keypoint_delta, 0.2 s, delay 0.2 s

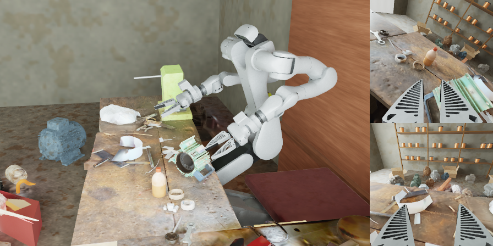R -133 676 2029, -88 37 -30, -33 -3 94, 119. L 110 699 1558, -81 53 -24, -49 -40 77, 41. Camera 844, 0 34 94, 100 0 0

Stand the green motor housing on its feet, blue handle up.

L492530495548560536532550588
